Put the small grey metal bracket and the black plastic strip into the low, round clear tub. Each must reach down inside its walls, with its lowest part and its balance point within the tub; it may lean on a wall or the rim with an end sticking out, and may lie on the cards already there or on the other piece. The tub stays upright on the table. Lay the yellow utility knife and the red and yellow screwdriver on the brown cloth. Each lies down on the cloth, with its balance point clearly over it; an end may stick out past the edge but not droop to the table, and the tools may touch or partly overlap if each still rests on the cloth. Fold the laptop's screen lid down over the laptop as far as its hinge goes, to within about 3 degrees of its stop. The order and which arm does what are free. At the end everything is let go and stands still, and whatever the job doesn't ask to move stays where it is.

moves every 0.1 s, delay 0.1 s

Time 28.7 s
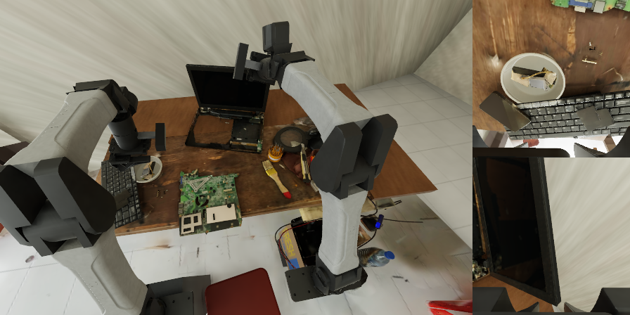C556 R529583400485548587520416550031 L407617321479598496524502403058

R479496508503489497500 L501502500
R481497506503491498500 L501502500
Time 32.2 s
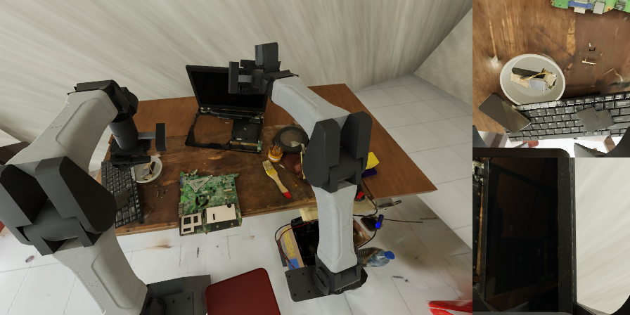C556 R519593406471542586508412546057 L407617321480598496524501403058

R501516451495503500500
R502515459495504500500
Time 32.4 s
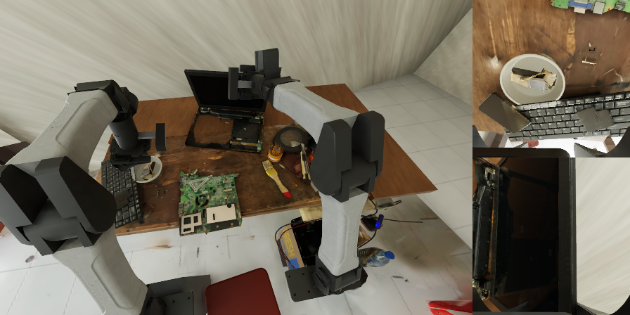C556 R519594400470543585507412547057 L407617321480598496524501403058

R502517461495504500500
R502520461496504501500
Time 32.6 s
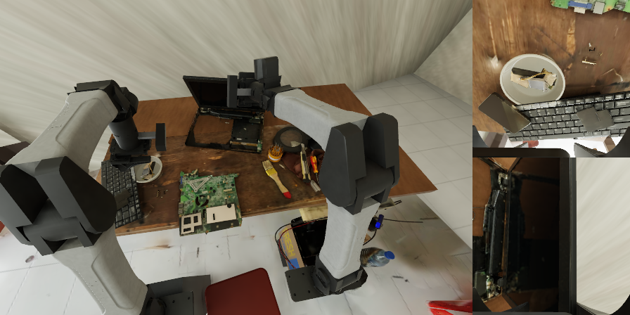C556 R518596394470543585507412547057 L407617321480598496524501403058

R502521461495504500500
R501525460496504500500
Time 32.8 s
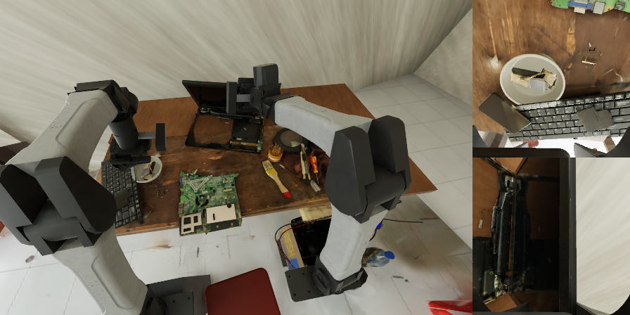C556 R517599388470543585506412547057 L407617321480598496524501403058

R501525462497505500500
R502517465500504501500
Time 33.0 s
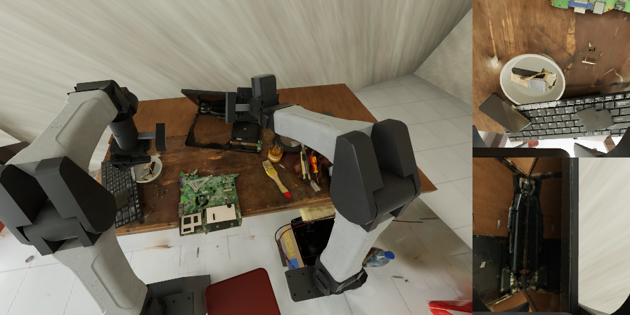C556 R517606383471547583506414550057 L407617321480598496524501403058

R500509469504504502500
R499499473509504503500
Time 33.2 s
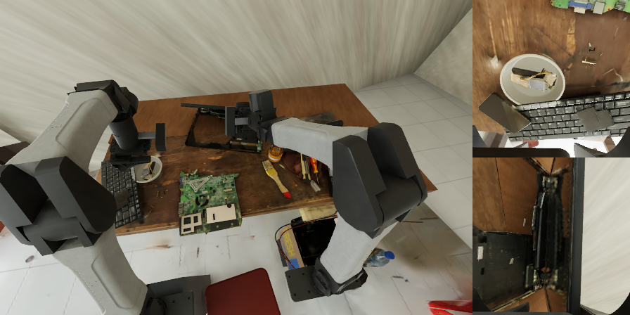C556 R517616376472552581503417555057 L407617321480598496524501403058

R499488479512504504500
R497488483514504505500
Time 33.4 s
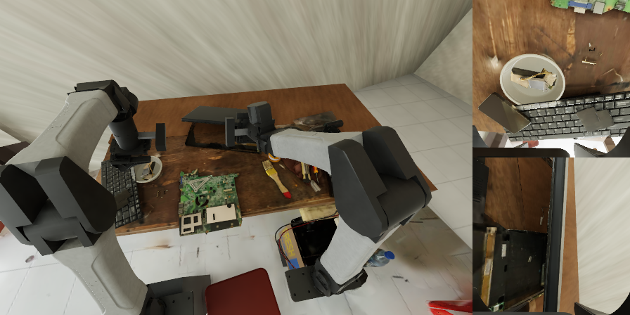C556 R517622370473554580502417556057 L407617321480598496524501403058

R497490486516504505500
R498485490517504505500
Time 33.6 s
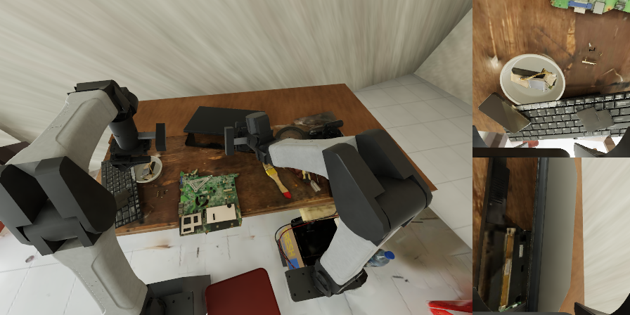C556 R516628366473553580502417555057 L407617321480598496524501403058

R497490492517504505500
R497496495517504505500
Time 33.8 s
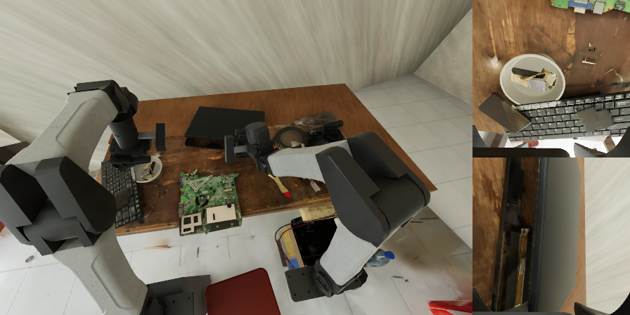C556 R516631363473550582502415553057 L407617321480598496524501403058

R497492500515504504500
R497498498512503503500
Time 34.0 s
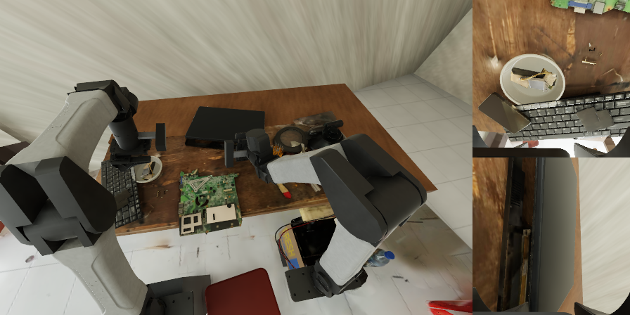C556 R516633361473545585504412548057 L407617321480598496524501403058

R497498496511503503500
R496492490510503503500
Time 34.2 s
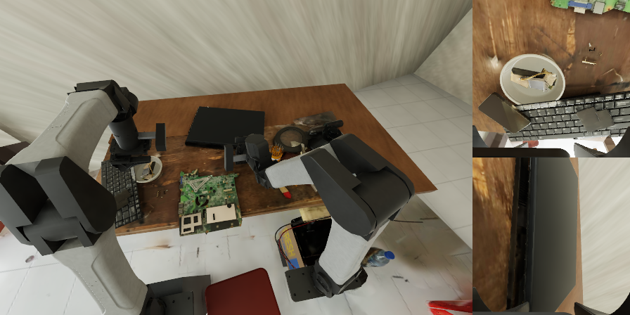C556 R515635360473542587505411545057 L407617321480598496524501403058

R496493483506503501500
R493477481504503501500
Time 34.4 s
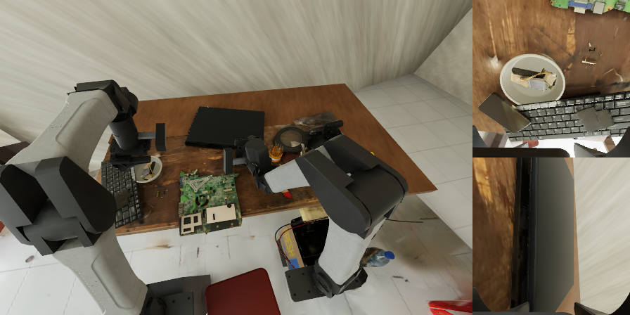C556 R515636358472539588506409542057 L407617321480598496524501403058

R491461483504503501500
R489437487505503502500
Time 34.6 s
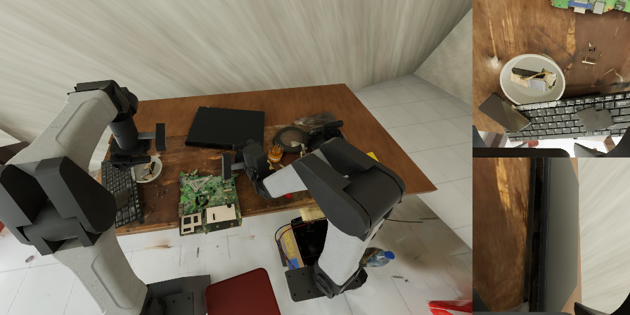C556 R513636354472540587504409542057 L407617321480598496524501403058

R489424489504504503500
R492436491502505502500
